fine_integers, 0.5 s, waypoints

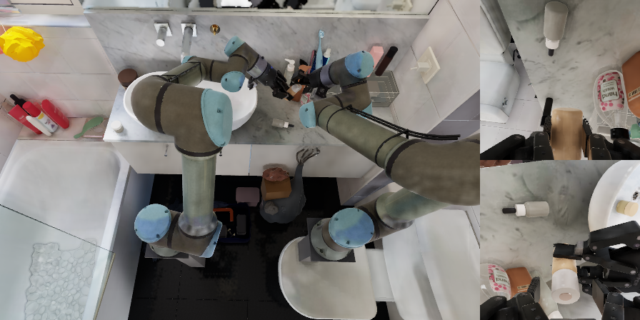R 547 -183 204, 46 40 -79, 12 86 50, 62. L 553 -157 155, -12 -76 -64, 99 -7 -10, 33. Camera -185 36 988, 45 1 -89, 2 -100 0
54736,-18250,20449,3253,26076,6642,6236,55254,-15719,15533,17652,17164,-9205,3317

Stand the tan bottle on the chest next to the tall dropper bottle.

55283,-17797,19395,3229,26028,6632,1889,55270,-15695,15513,17645,17167,-9202,19
